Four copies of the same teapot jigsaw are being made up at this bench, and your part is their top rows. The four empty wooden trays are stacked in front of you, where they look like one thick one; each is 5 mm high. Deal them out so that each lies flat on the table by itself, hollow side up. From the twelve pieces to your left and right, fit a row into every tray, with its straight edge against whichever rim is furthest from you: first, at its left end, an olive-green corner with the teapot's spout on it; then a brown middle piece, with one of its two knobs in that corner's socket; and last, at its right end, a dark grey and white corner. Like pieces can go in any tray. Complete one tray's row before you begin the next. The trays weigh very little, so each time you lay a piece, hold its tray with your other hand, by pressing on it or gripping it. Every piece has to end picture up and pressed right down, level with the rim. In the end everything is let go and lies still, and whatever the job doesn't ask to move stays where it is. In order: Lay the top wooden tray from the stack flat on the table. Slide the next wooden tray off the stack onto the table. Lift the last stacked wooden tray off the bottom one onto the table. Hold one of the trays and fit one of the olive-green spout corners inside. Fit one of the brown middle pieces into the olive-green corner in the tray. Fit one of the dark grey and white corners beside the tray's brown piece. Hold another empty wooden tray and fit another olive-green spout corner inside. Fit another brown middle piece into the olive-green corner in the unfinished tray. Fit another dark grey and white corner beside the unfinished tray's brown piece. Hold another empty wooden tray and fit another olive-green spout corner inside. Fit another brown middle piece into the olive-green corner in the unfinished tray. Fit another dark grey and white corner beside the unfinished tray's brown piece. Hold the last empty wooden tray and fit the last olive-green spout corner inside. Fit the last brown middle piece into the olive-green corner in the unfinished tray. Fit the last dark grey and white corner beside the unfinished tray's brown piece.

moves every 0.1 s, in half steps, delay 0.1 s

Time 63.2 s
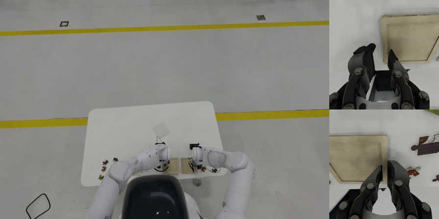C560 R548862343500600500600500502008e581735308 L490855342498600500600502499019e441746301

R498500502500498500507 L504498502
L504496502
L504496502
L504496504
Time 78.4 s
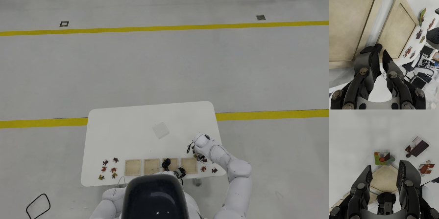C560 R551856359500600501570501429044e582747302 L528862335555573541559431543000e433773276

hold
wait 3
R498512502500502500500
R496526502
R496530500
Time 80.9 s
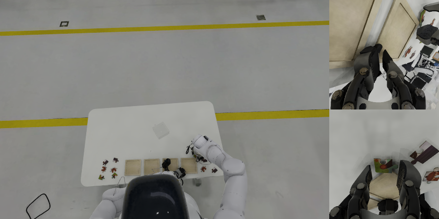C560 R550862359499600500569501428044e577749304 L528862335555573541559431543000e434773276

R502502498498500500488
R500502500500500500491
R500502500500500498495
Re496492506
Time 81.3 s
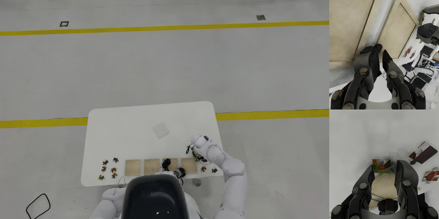C560 R550862359499600500569501428036e577749304 L528862335555573541559431543000e434773276

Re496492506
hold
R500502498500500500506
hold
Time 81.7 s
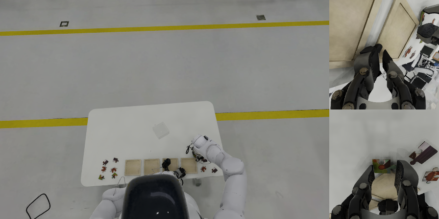C560 R550862359500600500569500428036e576748305 L528862335555573541559431543000e434773276

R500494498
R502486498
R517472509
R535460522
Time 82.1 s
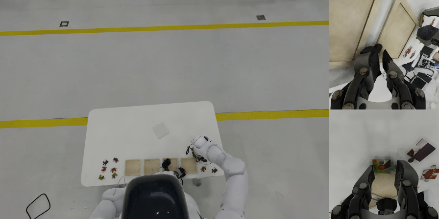C560 R550861358500600500569500428036e578747305 L528862335555573541559431543000e434773276

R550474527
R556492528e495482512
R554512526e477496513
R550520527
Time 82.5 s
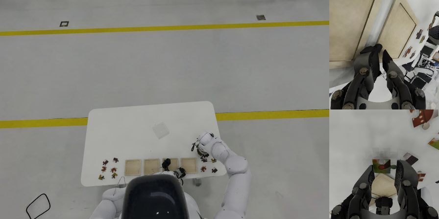C560 R559858363498600500569501428036e579744306 L528862335555573541559431543000e434773276

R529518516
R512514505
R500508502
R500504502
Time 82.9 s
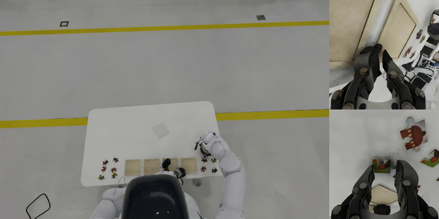C560 R564861365499600500569500428036e574746307 L528862335555573541559431543000e434773276

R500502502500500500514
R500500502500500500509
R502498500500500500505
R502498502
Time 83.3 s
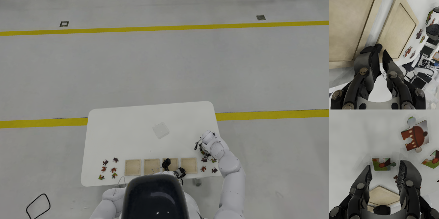C560 R564862365499600500569500428046e574747307 L528862335555573541559431543000e434773276

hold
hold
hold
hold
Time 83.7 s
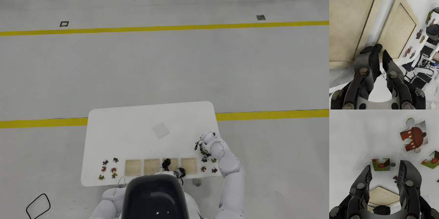C560 R564862365500600500569500428046e574746307 L528862334555573541559431543000e434773276

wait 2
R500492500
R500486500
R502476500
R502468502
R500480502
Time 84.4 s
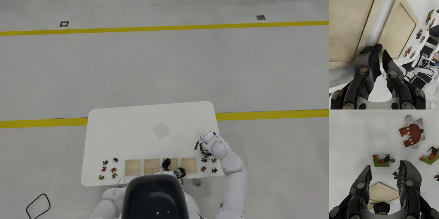C560 R564858365500600500569500428046e576744307 L528862334555573541559431543000e434773276

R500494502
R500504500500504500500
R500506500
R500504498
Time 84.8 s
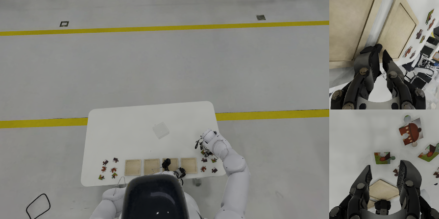C560 R565857366500600500568500427046e578743307 L528862334555573541559431543000e434773276

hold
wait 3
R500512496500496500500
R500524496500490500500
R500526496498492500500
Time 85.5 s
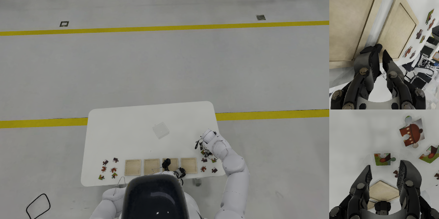C560 R564858366499600501570501428046e577744307 L528862334555573541559431543000e434773276

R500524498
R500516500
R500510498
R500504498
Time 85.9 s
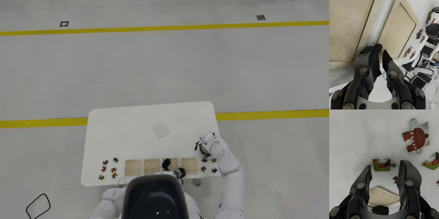C560 R564862365499600500571500430046e573747307 L528862334555573541559431543000e434773276

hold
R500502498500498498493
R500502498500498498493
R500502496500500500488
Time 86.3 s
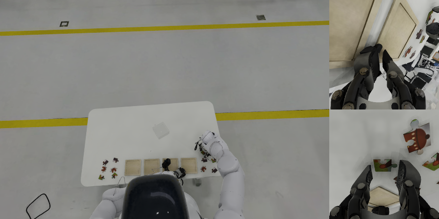C560 R564862366499600500571501430042e573747307 L528862334555573541559431543000e434773276

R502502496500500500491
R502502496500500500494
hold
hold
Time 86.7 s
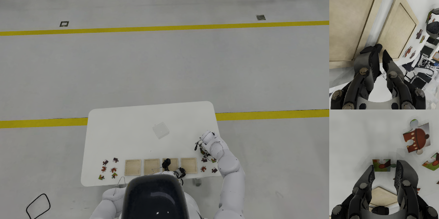C560 R564862366499600501571501430035e573747307 L528862334555573541559431543000e434773276

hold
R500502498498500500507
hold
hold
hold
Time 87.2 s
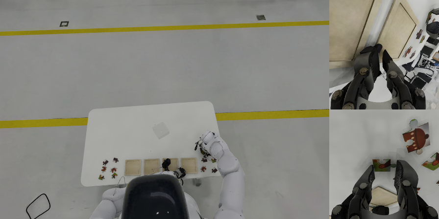C560 R564862366499600500571501430035e573747307 L528862334555573541559431543000e434773276

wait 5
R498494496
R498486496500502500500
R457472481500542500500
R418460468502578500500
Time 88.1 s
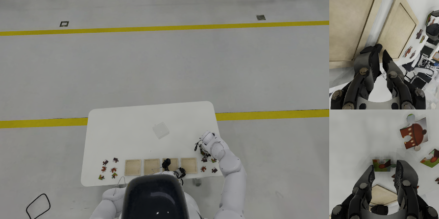C560 R564861364501600500567499426035e575746306 L529862334555573541559431543000e434773276

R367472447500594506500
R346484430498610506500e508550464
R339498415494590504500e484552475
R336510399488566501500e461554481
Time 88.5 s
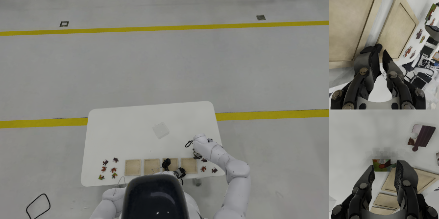C560 R547858361500600506526506404035e580750302 L529862334555573541559431543000e434773276

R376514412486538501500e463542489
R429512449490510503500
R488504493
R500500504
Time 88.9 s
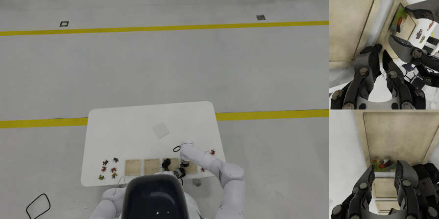C560 R528860348500600500504500400035e575756300 L529862334555573541559431543000e434773276

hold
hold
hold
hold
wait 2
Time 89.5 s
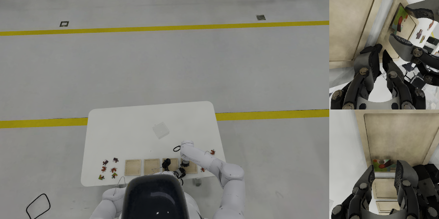C560 R529860348500600500504500400035e575756300 L529862334555573541559431543000e434773276

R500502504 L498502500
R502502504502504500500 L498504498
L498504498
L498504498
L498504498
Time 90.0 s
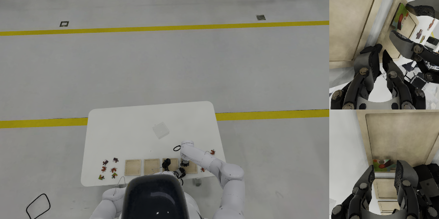C560 R529861349500600501502501400035e575756300 L529862334555573541559431543000e434773276

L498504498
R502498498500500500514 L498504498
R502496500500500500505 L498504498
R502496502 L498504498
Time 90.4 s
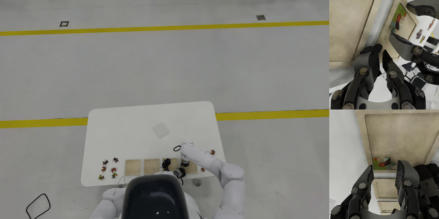C560 R529860349500600501502501400041e575756300 L529862335555573541559431543000e434773276

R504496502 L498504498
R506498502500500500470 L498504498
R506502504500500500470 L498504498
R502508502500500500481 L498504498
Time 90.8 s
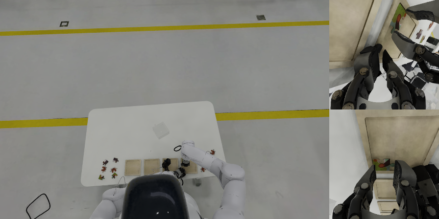C560 R530860349500600500502500400023e576756300 L529862335555573541559431543000e434773276

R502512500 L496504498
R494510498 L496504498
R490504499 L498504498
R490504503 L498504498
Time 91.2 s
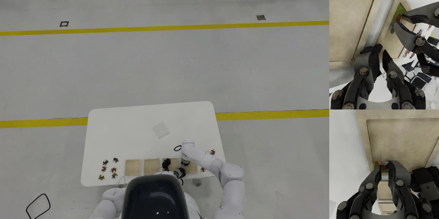C560 R530861349500600500502500400011e575756300 L529862335556573541559431543000e434773276

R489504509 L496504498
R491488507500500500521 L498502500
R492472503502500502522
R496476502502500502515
